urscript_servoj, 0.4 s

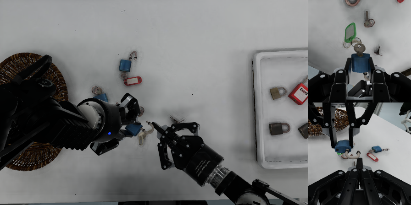R joints 23 -15 12 76 27 13 14, 325 12 103, 59 73 -34, 80 -58 16, 0. L joints -103 6 61 -79 123 19 -24, 323 70 118, -6 -34 -94, 81 -57 16, 30. Camera 311 5 703, 12 2 -99, 1 -100 -2
servoj([0.3987, -0.2632, 0.2102, 1.3336, 0.4677, 0.2257, 0.2500]) # right
rq_move(255) # right
servoj([-1.7939, 0.1047, 1.0690, -1.3848, 2.1457, 0.3354, -0.4214]) # left
rq_move(167) # left

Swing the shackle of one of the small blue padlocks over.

servoj([0.4272, -0.2917, 0.2287, 1.5124, 0.4899, 0.0732, 0.2910]) # right
rq_move(255) # left
